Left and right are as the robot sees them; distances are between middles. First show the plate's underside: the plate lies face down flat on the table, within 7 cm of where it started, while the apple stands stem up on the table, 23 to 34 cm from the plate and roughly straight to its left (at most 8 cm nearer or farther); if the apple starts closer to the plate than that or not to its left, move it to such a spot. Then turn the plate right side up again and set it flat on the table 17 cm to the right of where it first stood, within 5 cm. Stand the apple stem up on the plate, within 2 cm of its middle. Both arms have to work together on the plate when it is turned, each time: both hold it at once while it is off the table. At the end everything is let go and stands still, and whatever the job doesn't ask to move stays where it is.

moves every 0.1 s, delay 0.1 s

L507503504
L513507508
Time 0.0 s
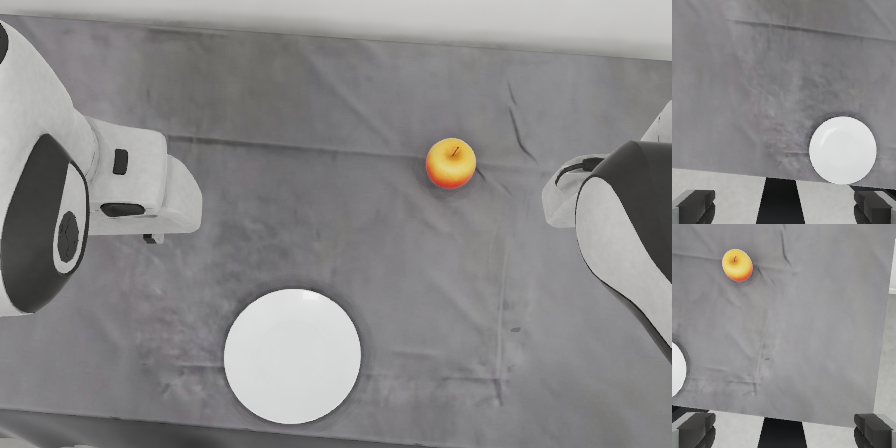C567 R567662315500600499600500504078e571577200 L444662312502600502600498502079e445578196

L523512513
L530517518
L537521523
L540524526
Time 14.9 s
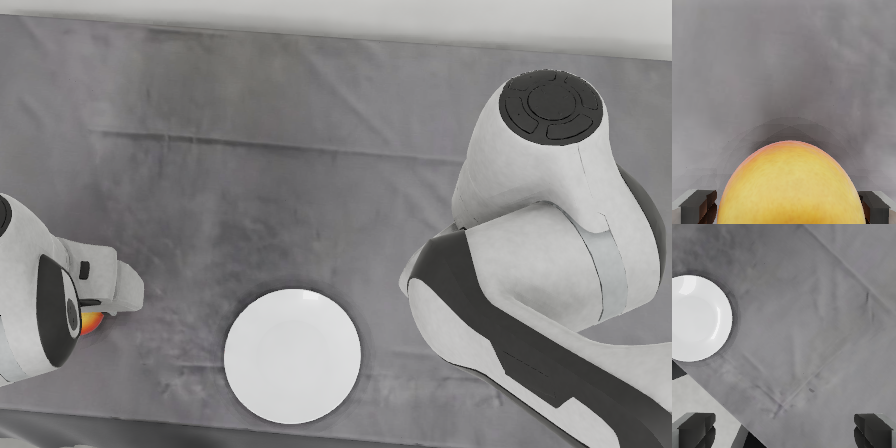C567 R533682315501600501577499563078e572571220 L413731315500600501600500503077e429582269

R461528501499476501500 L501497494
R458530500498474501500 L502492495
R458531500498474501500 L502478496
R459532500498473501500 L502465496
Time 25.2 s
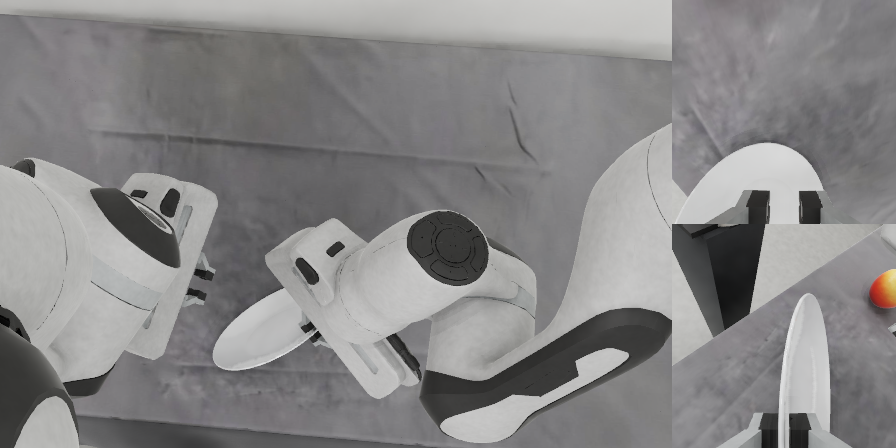C567 R490712304456590499439471574005e581588282 L457712318545589501527486595016e446573250

R492486518482504505500 L497459485491480495508
R490485514484502504500 L499467486492484496505
R491485517483502504500 L504469484492483496508
R492486517483501503500 L508472482491482495508
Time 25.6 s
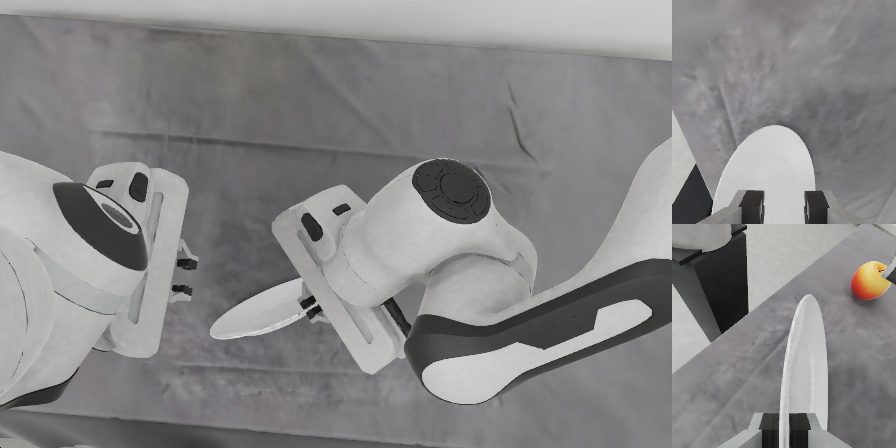C567 R489709310454588488445482582005e597598287 L455702316548588503510491599024e447571238

R493487515485500503500 L509476482492484495505
R494488513488500502500 L511480483493486496506
R496490510491499502500 L513485484495488497506
R497491507493499501500 L514488485495490497505
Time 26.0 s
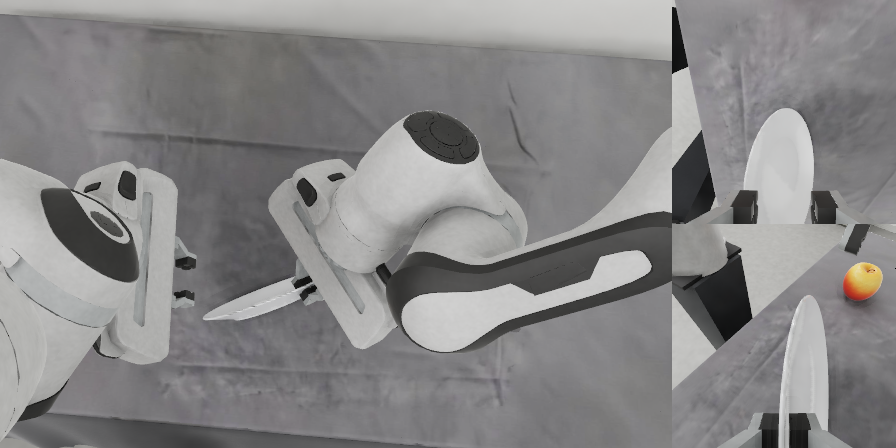C567 R487707314454586477447494585005e604607291 L457698313550587504496498600031e449570230

R498491506494499501500 L516490486496491497500
R499492506495499501500 L517491487496492497500
R499492504496498501500 L515492489497494497500
R499492504496498501500 L515492490497494497500
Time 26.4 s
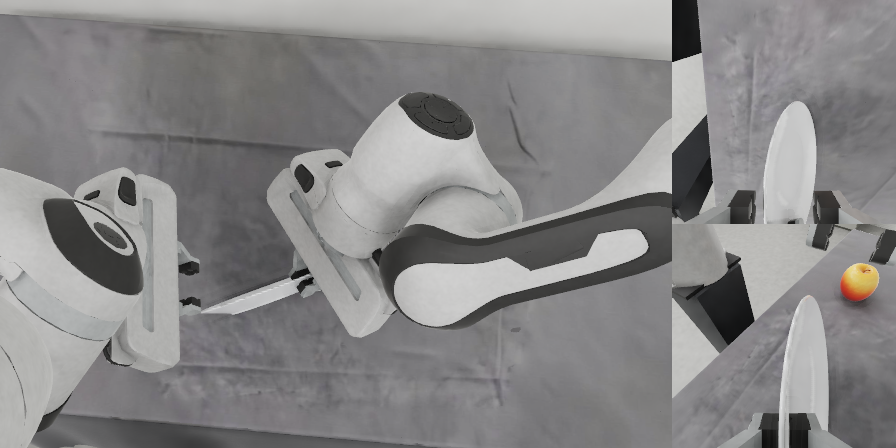C567 R486707316454585472448500586005e606610293 L459696311550586505489501599033e450570226

R498492504496498501500 L515492490497493497500
R498493504497498501500 L514492490497494497500
R498493502 L513493491498496497500
R498494501 L510493492498497497500
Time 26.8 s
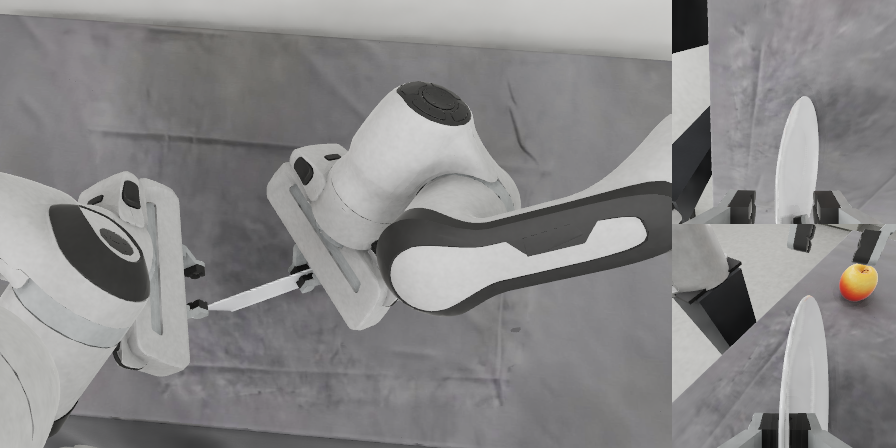C567 R486706317454584470448503586005e607612293 L460696310551586506485502599033e450571224

R499494501 L509494493499497497500
R499494501 L509494494499498498500
R499494500 L509494494499498498500
R499494500 L507495495
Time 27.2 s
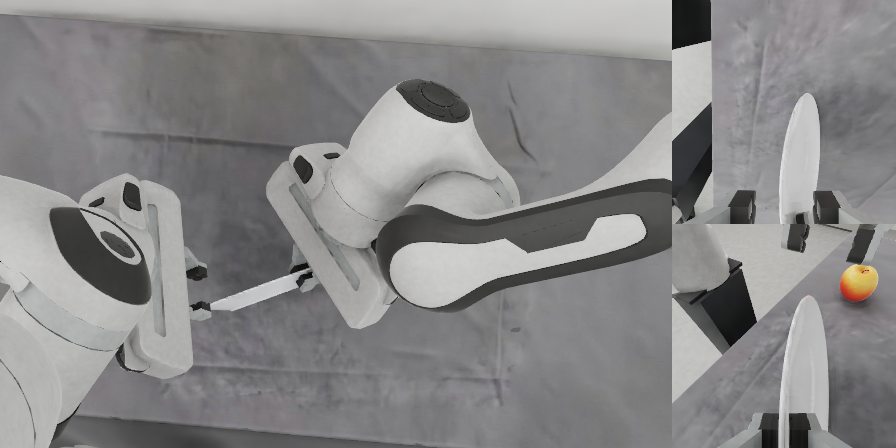C567 R486706317455583469448503585005e607612293 L462695310551586506483503599033e451571222

R499494500 L504496496
R500496501 L502498498
R501497501
R502499500
